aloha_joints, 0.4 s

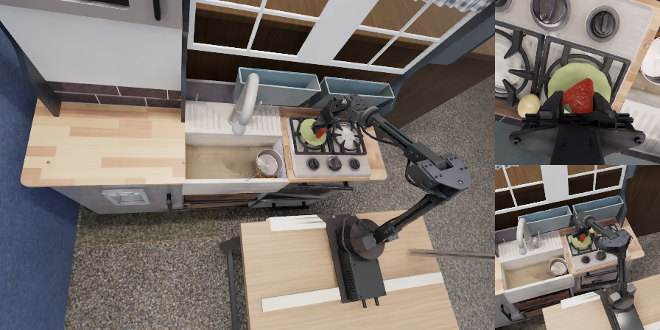R joints 12 18 10 -2 58 -4, 346 65 71, 4 -5 -100, -27 96 -6, 36. Camera 0 499 700, 32 -26 -91, -9 -96 25
[0.209, 0.312, 0.172, -0.039, 1.008, -0.063, 0.64]

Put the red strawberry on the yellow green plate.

[0.187, 0.372, 0.139, 0.000, 1.001, -0.012, 0.44]
